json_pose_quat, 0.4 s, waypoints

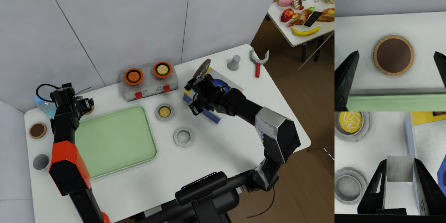R 374 -172 115, 46 17 -87, 35 -94 0, 31. L 561 292 78, 64 -4 -76, -6 -100 0, 92. Camera 91 58 903, 34 -13 -93, -35 -94 0
{"right": {"position": [0.374, -0.172, 0.115], "rotation": [0.047, -0.952, -0.169, -0.250], "gripper": 0.031}, "left": {"position": [0.561, 0.292, 0.078], "rotation": [0.009, 0.939, -0.030, 0.343], "gripper": 0.092}}

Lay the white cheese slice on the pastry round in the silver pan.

{"right": {"position": [0.396, -0.084, 0.075], "rotation": [0.069, -0.934, -0.244, -0.251], "gripper": 0.021}, "left": {"rotation": [0.009, 0.938, -0.029, 0.346], "gripper": 0.093}}
